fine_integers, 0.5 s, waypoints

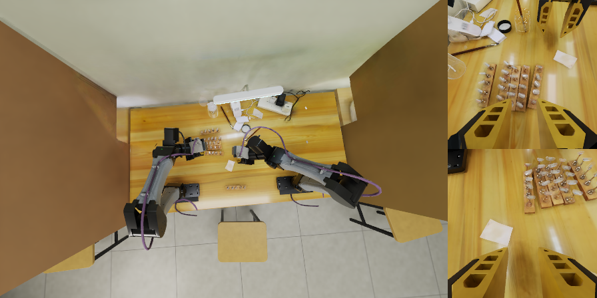R 164 -9 49, 6 67 -74, 99 -13 -4, 35. L 213 170 90, 13 -71 -69, -99 -14 -4, 30. Camera 86 73 893, 14 -1 -99, -8 -100 0
16359,-857,4948,-19141,-16626,-7101,3482,21279,16994,9046,18809,-16581,8402,2989

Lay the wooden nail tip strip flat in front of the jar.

18281,4394,5221,-18944,-16681,-7620,3378,19163,18241,9392,17782,-17178,7556,3048
